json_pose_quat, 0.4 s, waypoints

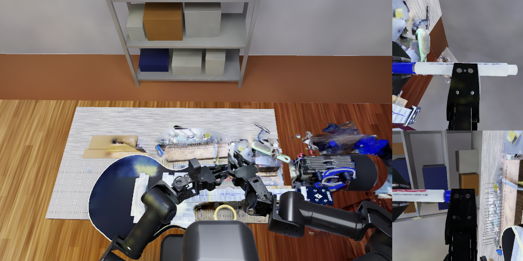R 446 -79 283, 88 39 -28, -36 92 13, 15. L 422 -71 199, 45 -88 -14, -83 -47 28, 14. Camera 70 33 1198, 47 3 -88, 3 -100 -2
{"right": {"position": [0.446, -0.079, 0.283], "rotation": [0.580, -0.111, 0.791, 0.163], "gripper": 0.015}, "left": {"position": [0.422, -0.071, 0.199], "rotation": [0.419, 0.695, -0.297, 0.503], "gripper": 0.014}}

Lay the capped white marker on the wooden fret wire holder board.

{"right": {"position": [0.441, -0.079, 0.270], "rotation": [0.575, -0.112, 0.794, 0.162], "gripper": 0.000}, "left": {"position": [0.423, -0.070, 0.200], "rotation": [0.418, 0.693, -0.300, 0.504], "gripper": 0.000}}
